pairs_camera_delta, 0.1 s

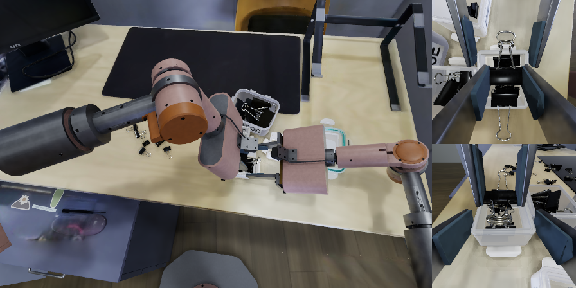R 90 42 549, -86 9 50, 13 -91 38, 64. L 61 35 534, 41 41 82, -12 91 -40, 31. Camera 569, -6 -40 -91

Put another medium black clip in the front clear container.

R: position x=+1 y=+1 z=+1 rotation rx=-0.1 ry=+0.1 rz=-0.1 grip=-5 | L: position x=-1 y=+1 z=+2 rotation rx=+0.0 ry=-0.5 rz=+0.3 grip=+12
